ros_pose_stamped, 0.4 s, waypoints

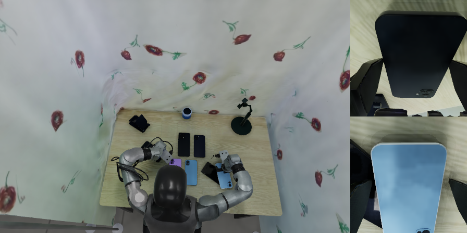R 249 -269 20, 8 1 -100, 20 -98 1, 81. L 301 129 44, 11 23 -97, -86 51 3, 69. Camera -86 -6 1206, 48 3 -87, 9 -100 1
right_pose: {position: {x: 0.2490, y: -0.2689, z: 0.0204}, orientation: {x: 0.994, y: 0.102, z: 0.039, w: 0.000}}
right_gripper: {position: 0.0814}
left_pose: {position: {x: 0.3012, y: 0.1289, z: 0.0442}, orientation: {x: -0.491, y: 0.861, z: 0.076, w: 0.105}}
left_gripper: {position: 0.0694}

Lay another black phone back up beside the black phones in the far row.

right_gripper: {position: 0.0818}
left_pose: {position: {x: 0.3317, y: 0.0941, z: 0.0438}, orientation: {x: -0.275, y: 0.952, z: 0.046, w: 0.125}}
left_gripper: {position: 0.0285}
